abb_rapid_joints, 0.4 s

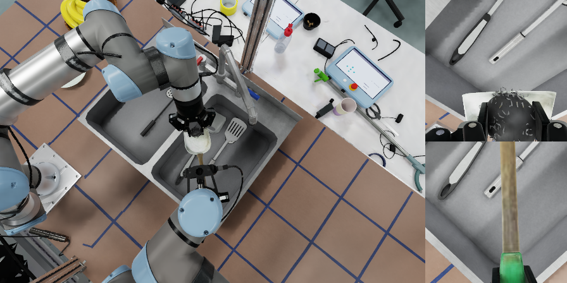R joints 89 -99 103 -94 -90 -50, 432 -250 292, -1 0 -100, 75 -66 0, 22. L joints -110 -126 -47 -107 68 -67, 573 -88 313, -26 -30 -92, 75 -67 0, 40. Camera 492 -229 976, 13 12 -98, 64 -77 -1
T_ROB_R: MoveAbsJ [88.7,-99.0,103.3,-94.2,-90.1,-49.6], vmax, fine, tool0;
T_ROB_R: g_MoveTo 22.0;
T_ROB_L: MoveAbsJ [-110.4,-125.9,-46.7,-106.9,67.9,-66.9], vmax, fine, tool0;
T_ROB_L: g_MoveTo 39.9;

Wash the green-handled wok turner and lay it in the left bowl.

T_ROB_R: g_MoveTo 0.0;
T_ROB_L: MoveAbsJ [-110.8,-125.8,-47.5,-106.6,67.0,-67.1], vmax, fine, tool0;
T_ROB_L: g_MoveTo 0.0;
